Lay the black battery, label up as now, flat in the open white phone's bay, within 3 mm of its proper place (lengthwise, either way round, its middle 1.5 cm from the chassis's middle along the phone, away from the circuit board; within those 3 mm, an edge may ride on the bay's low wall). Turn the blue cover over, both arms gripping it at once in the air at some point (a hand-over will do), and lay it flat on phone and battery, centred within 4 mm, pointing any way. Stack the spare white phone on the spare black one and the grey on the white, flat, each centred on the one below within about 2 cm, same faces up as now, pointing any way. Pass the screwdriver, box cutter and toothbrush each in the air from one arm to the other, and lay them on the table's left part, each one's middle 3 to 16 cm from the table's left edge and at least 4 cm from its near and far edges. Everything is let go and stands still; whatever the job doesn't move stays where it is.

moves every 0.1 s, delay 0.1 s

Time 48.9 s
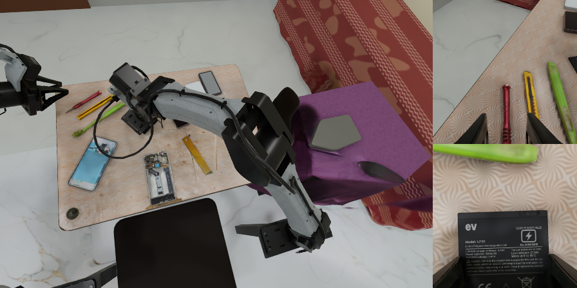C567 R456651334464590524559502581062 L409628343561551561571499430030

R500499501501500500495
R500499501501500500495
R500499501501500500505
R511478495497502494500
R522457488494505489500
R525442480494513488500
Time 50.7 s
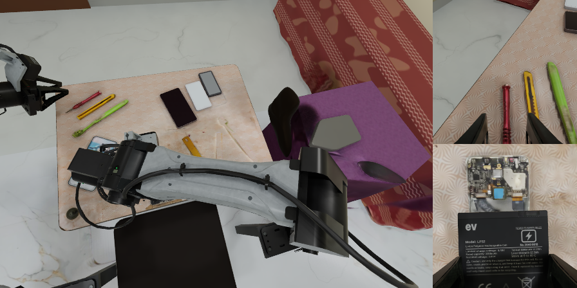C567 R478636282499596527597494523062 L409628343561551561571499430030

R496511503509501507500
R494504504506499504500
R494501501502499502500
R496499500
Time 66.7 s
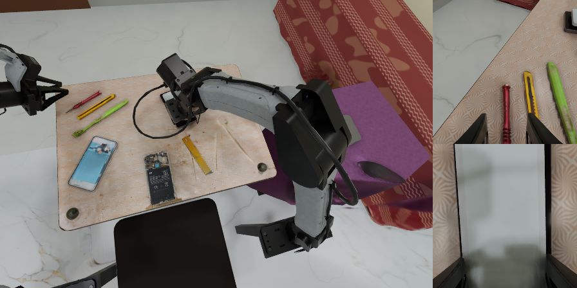C567 R488647340480593530588503548056 L409628343561551561571499430030

R501503500501500499490
R500500501501500500528
R500499501501500500528
R500499501501500500520
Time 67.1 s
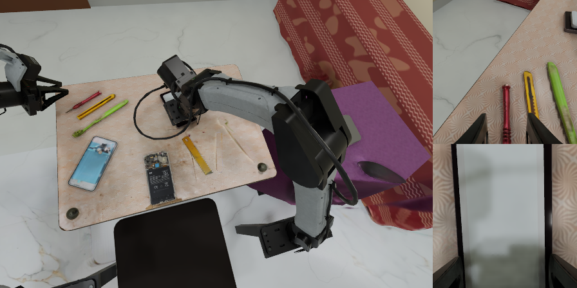C567 R489648340480593530588503548082 L409628343561551561571499430030

hold
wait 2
R510490492493500493500
R521480482484499486500
R524462497484499488500
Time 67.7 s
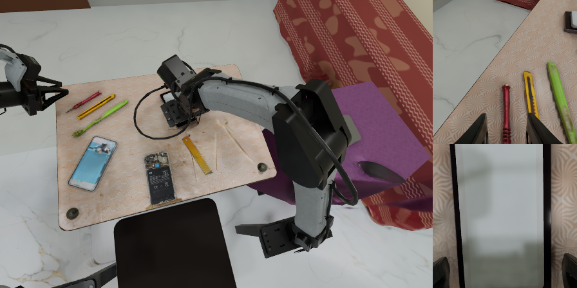C567 R489646339482594528588502548083 L409628343561551561571499430030

R525456512487500491500
R536482537491502495495
R543510553495503497495
R545529553494503497500
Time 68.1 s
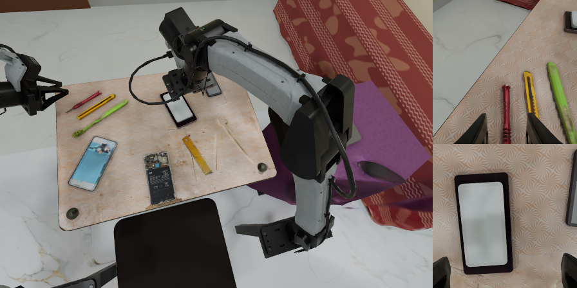C567 R496627352484595528590502544079 L409628343561551561571499430030

R541531550494502498500
R527524546498500500500
R518519543502500503500
R508529527502499503500
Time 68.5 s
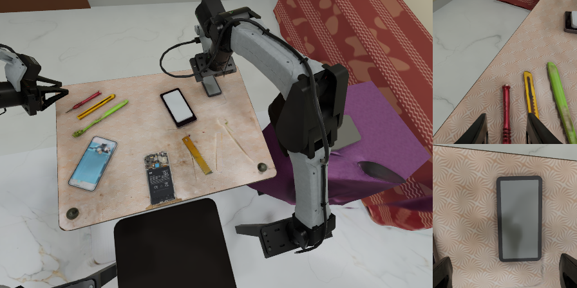C567 R510633369488595528593501537079 L409628343561551561571499430030

R502541517
R497529507501498502500
R496514500501498502500
R497511497499499501500
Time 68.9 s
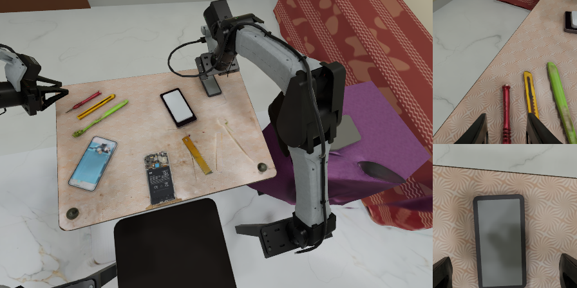C567 R512639374487594532593501536079 L409628343561551561571499430030

R499512495497499499500
R498507496497499500500
R498507496
R497507496
R498507497
R498507497
R498506497
R498507497
R498507497
R498507497
R498507497
R498507497
R498506497
R498506497
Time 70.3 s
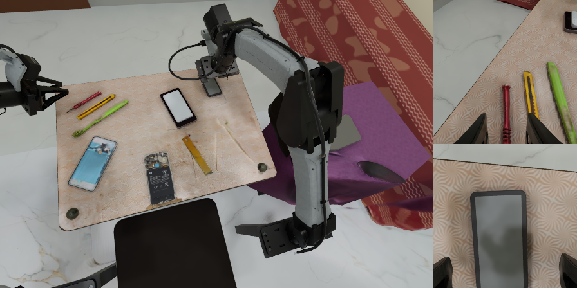C567 R512641373487594530593502536079 L409628343561551561571499430030

R498506498
R498506498
R499506499
R495510502502499501500
R492514506504498503500
R492520506505498503500
R492521504504498503500
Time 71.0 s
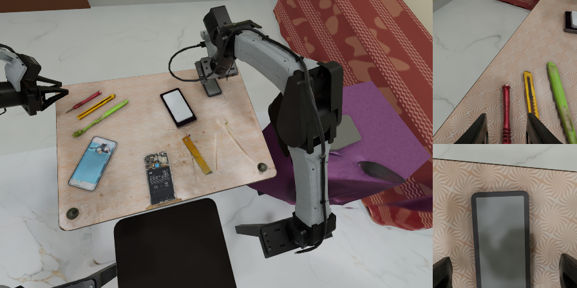C567 R512644373485594531593502537079 L409628343561551561571499430030

R493519503504498502500
R494517503504498502500
R495516501503499501500
R497514499
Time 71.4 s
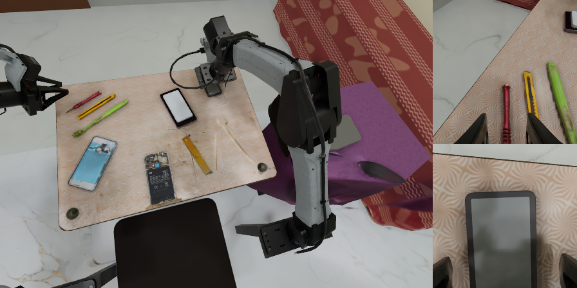C567 R512649373484593533593503537079 L409628343561551561571499430030

R497511499
R497509498
R497505498500499500500
R499504496
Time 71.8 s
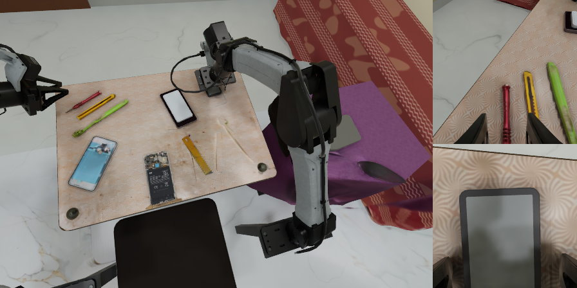C567 R512651374484593534593503537079 L409628343561551561571499430030

R499504495499499499464
R499504495499499499464
R499504495499499499481
R499504495499499499491
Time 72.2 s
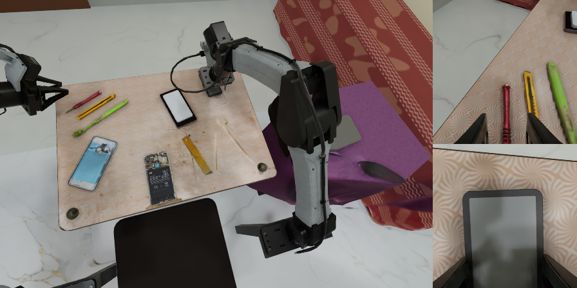C567 R511651374484593534593503537053 L409628343561551561571499430030

R499504495499499499491
R499504495499499499492
R503491484491500496490 L502507483489495505500
R508478472483500493490 L504514465477489511500
R501443472486500494490 L507517445467485516500
R493414480494500497490 L510513436463483520500
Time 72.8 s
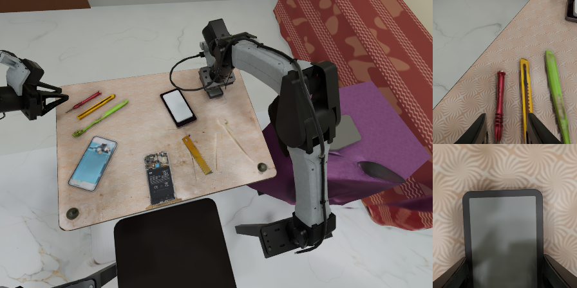C567 R512645369488596525593502538053 L409632336553564556576493436030

R470428477503499502490 L512510433463483522540
R451452470507498504490 L510512429462482523540
R445479458506497504490 L508513427462481523540
R443485458507497505490 L507512426462481523523
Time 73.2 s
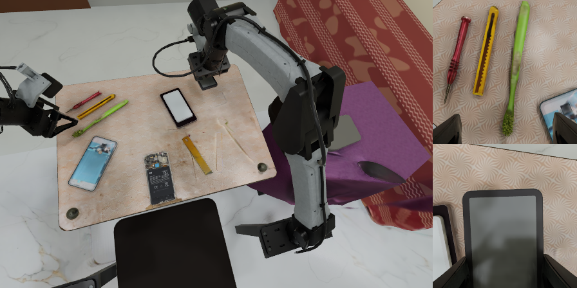C567 R499631359486596524590502544053 L416631318531587537585491449077

R451482471509499507490 L506507430464481523514
R458474486513500510490 L506502432466481523500
R470477502514502511490 L506506435467482522500
R480485509514503511490 L506510439467484521500
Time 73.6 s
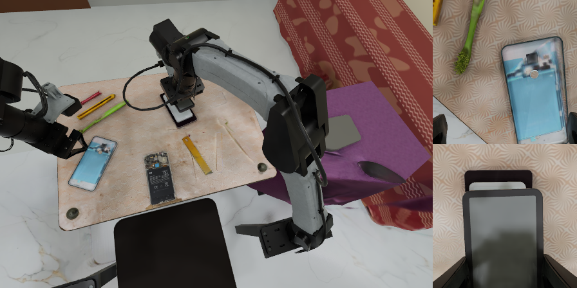C567 R485636345483596524586503551053 L422633301510599510593494463091

R491489513512503508490 L505514451474486518500
R497489513510503506490 L505518461480488516500
R499489510506503504490 L503521479492492511500
R500491508503503502490 L502524490500495507500
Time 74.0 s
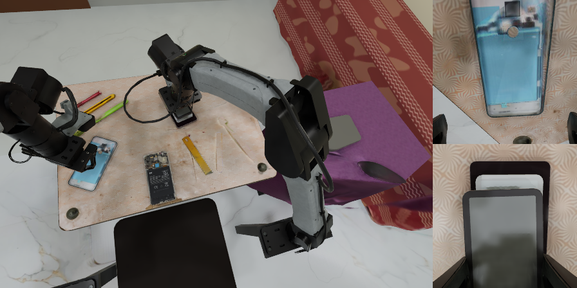C567 R485642344483595525586502551053 L427635292498600494596500472091

R499487508503502502490 L499522493502498503500
R499486509503502502490 L498516497503500501500
R498486509504502503490 L500507500502500501500
R498485510504502503490 L501502500500500500500
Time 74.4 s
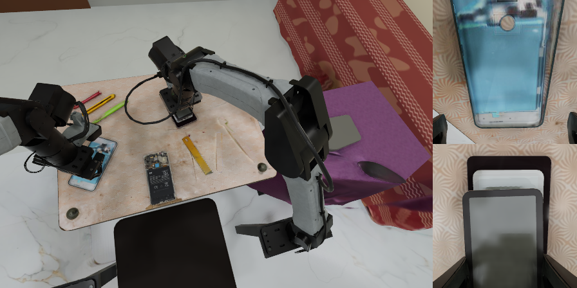C567 R486642343484596524586502551053 L427642290498600495596501474091

R497485510504503503490
R497485510504503503490 L500500497
R497485510504502503490 L499500497
R497485510504502503490 L499500497
